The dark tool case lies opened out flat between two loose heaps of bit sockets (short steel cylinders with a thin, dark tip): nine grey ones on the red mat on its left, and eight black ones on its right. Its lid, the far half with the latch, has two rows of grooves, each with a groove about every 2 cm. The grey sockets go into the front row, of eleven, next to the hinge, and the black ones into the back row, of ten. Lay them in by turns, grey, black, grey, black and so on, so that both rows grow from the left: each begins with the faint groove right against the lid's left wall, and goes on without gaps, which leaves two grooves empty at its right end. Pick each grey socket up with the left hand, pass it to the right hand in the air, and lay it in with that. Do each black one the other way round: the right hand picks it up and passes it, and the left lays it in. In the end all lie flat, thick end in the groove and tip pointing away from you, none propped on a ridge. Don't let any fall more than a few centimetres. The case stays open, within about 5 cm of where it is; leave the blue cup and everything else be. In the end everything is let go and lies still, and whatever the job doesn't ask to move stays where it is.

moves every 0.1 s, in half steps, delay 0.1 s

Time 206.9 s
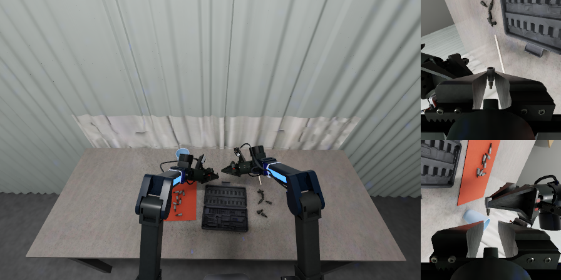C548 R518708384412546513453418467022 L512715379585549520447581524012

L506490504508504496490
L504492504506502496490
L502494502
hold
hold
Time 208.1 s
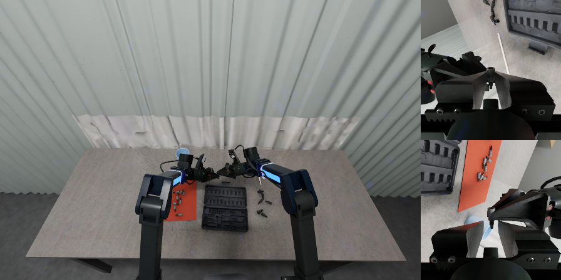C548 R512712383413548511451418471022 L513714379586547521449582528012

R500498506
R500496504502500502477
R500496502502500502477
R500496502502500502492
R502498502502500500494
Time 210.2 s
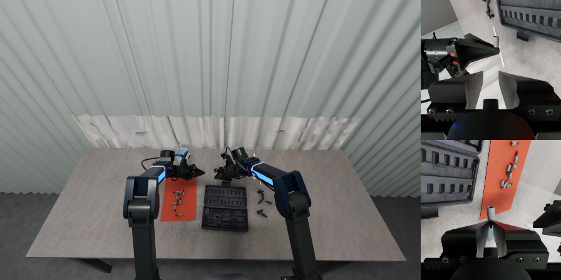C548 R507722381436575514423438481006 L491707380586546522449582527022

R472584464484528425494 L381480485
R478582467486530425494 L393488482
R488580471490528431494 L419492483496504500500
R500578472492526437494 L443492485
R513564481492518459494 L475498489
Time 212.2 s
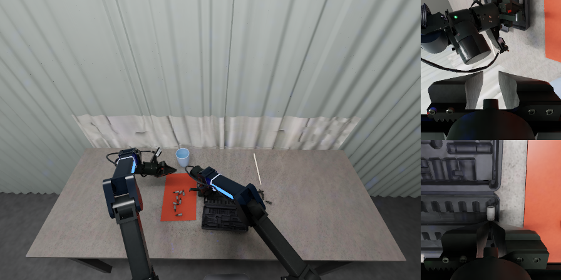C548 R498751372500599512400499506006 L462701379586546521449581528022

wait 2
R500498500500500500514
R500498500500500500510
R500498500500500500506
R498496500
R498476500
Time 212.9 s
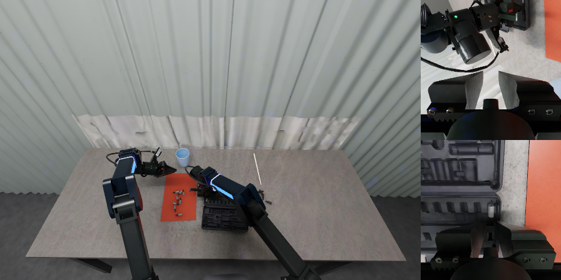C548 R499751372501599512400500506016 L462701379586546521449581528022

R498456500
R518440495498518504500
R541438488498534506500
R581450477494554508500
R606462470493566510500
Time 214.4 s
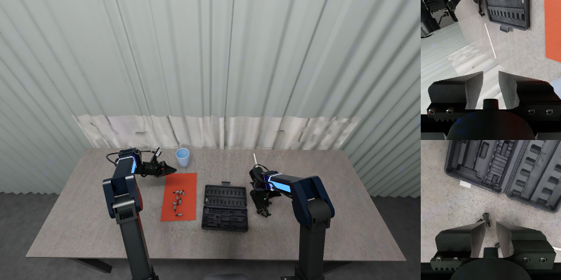C548 R561738353501600500474500597016 L462701379586546521449581528022

R512520497502506504500
R500508498
hold
R496500498
hold
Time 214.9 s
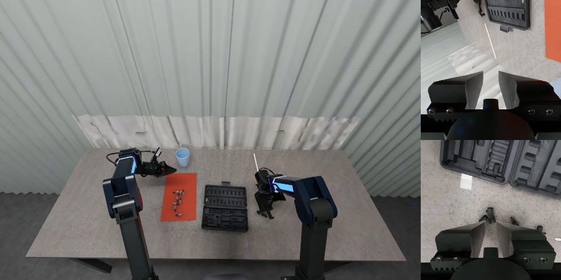C548 R565741352500600501480499598016 L462701379586546521449581528022

hold
hold
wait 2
R498526500
R498552500
R500556498
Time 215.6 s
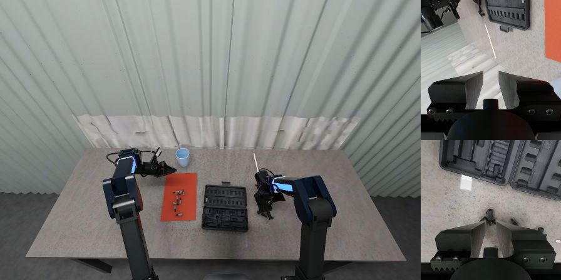C548 R564744352499600500480499598016 L462701379586546521449581528022

R500542502
R500530506
R500528504
R500518500
R500508500
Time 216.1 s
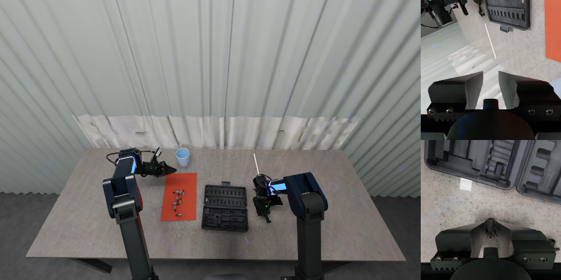C548 R564753351499600500480499598016 L462701379586546521449581528022

hold
R500500500
R500500500500500500484
R500500500500498500484
R500500500500498500489
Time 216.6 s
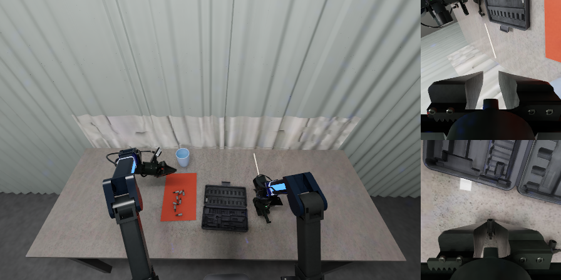C548 R564753352499600501480499598011 L462701379586546521449581528022

R500500500500500500489
R500498500500500500489
hold
R500478500
R500456500
R490436507503480512490
R477430511505458524490
R450424525514434539490
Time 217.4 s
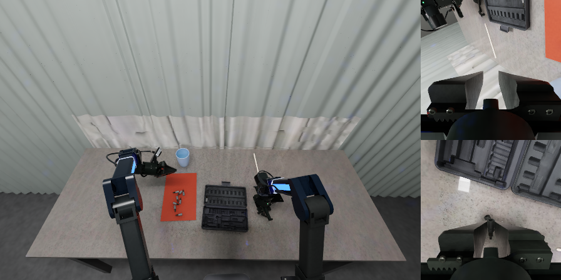C548 R563745353494600502473496596011 L462701379586546521449581528022

R428420538521420547490
R411422547531416550490 L530506504
R405428549539416548490 L562510508
R401434550547420549490 L597510514
R397438554553422549490 L613508521
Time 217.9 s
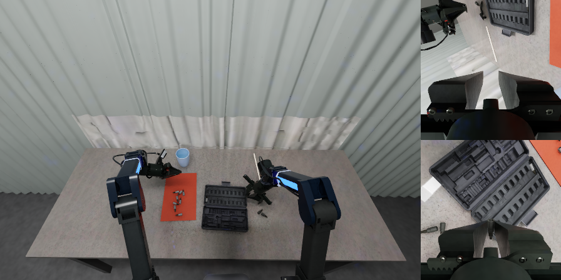C548 R546728363455589507432460561011 L470703378587546519450582527022

R395442556563428548490 L617512525
R393442558569432548490 L615516527504496502500
R397446556572442544490 L603514526504494502500
R405452551570452540490 L593510525504494502500
R424464538558466531490 L571504524504494502500
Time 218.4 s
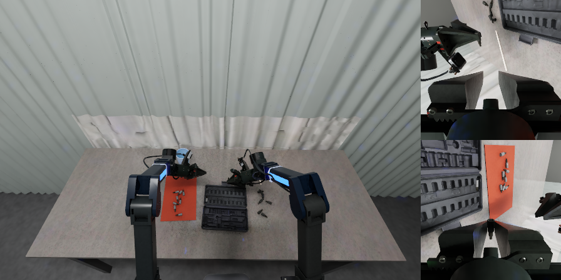C548 R522717375422562512438422496011 L499708380587546517451583528022

R440470529547474527490 L551502521504494502500
R467480518529486516490 L523506515502494504500
R485486511516492509490 L503506512500494504500
R494490506508496504490 L495502510502494504500
R496492504506496504490 L495500510
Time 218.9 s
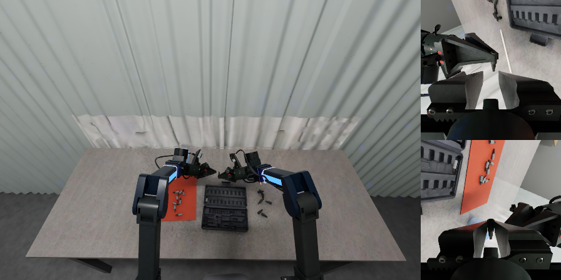C548 R513714380413548513450419470011 L508709382587546518450582528022

R496492504506498504490 L495500510
R496492504504498504490 L495498510
R498494502 L496498508
L498498504
L498496502
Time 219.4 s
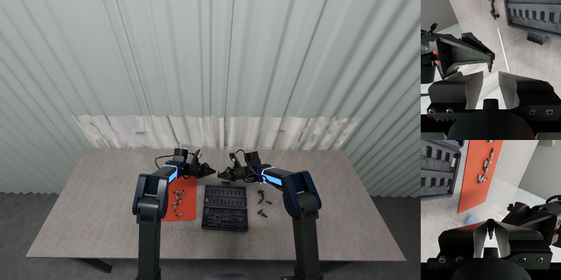C548 R513713380413547513452418468011 L508709383586547520449581527022

L500496502
hold
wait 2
L522508505498502500500
L543516513
L542520508
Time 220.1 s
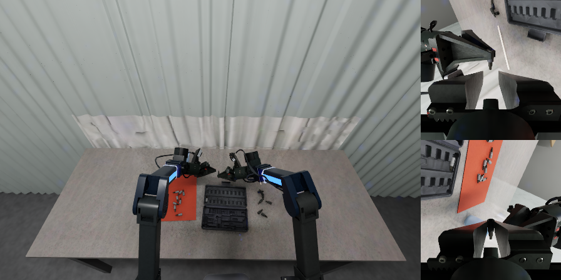C548 R513713380412546513452418468011 L509709384586547521449581528022

L526520501
L508510504
L500506504
L498506502498502500478
L498506500498502500478
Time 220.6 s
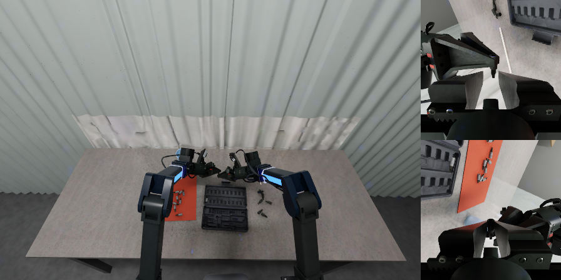C548 R513713380412546513452418468011 L514711385586547520449581528016

L500506496498502498491
L502504496500502498495
L502504496500502498495
L502502496498502500495
hold
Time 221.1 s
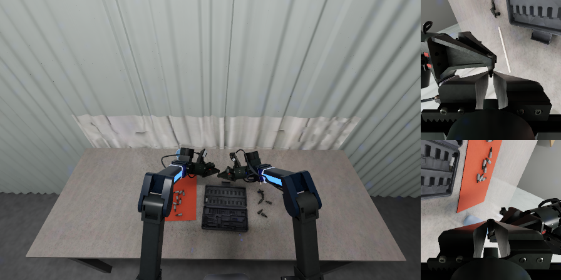C548 R513713380412546513452418468011 L514711385586547520449581528007

hold
hold
hold
R500500502502500498514
R502500502502500498511
R502500500502500500508
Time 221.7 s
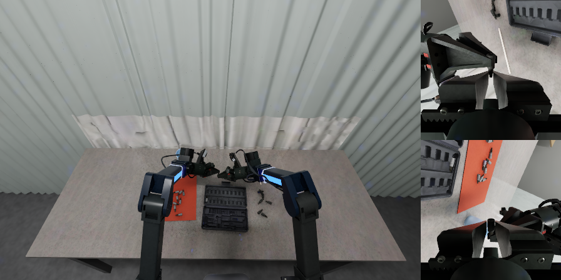C548 R513713380413547514451419468021 L514712384586548518449582527007

R502498498
R532484498 L486522503497496522495
R562472500 L472546502493494544495
R588466503 L456578503488490569495
R594470503 L446598505483486585495
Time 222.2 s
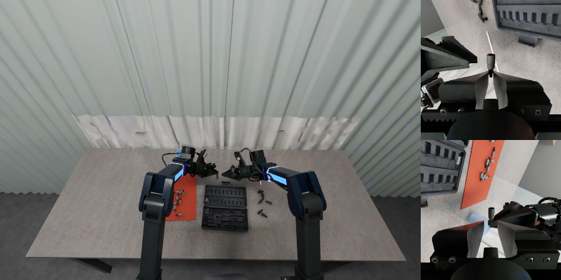C548 R521710381413547515451419468021 L511716385576562519435572524007

R574476500 L444606505481484593495
R556482499 L444606503483482595495
R524488495 L452598499485482587495
R504492492 L458588498487482581495
R496496492 L468566498493486550495
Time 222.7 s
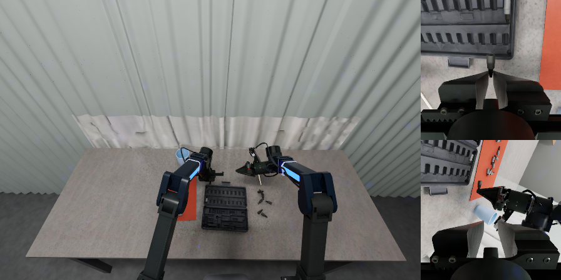C548 R535706383413547515451419468021 L502739387518597514402516512007

R496496494 L476550497497490524495
R496496496 L482534503500494508495
R496496496 L486532507502494506495
R496496496 L490524505502496504495
L492516504
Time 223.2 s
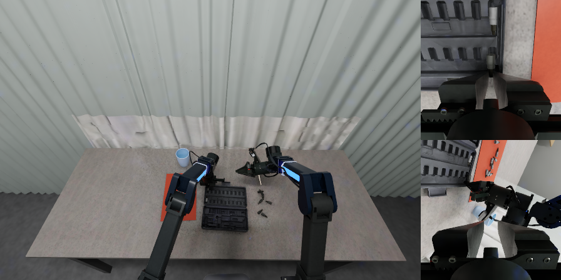C548 R535706382412546514452419468021 L500750386502599511400501509007

L492508504
L492506502
L492506500
L490504499
L490504499
